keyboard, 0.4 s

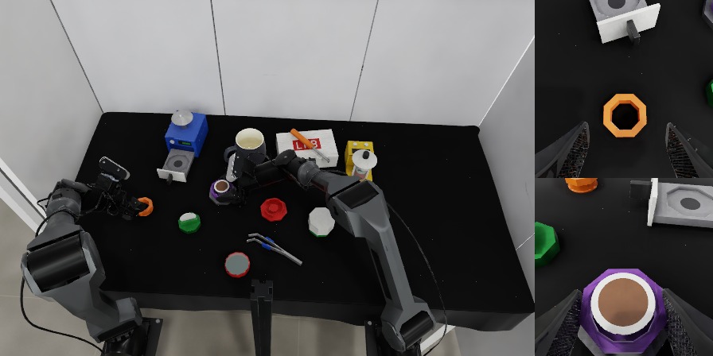R -124 933 629, -83 55 5, 6 0 100, 60. L -348 883 558, 30 82 49, 85 0 -52, 62. Camera 961, 0 81 58, 100 0 0

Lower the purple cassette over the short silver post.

R> d1 x10
